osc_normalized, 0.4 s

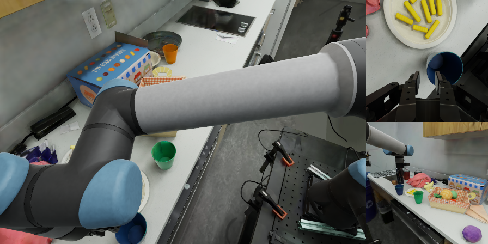R 534 408 127, -12 -11 -99, -76 -63 16, 26. Camera 335 411 631, 30 -56 -77, -88 -48 0

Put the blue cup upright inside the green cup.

[-0.023, -0.012, -0.169, 0.000, 0.000, 0.000, 0.39]
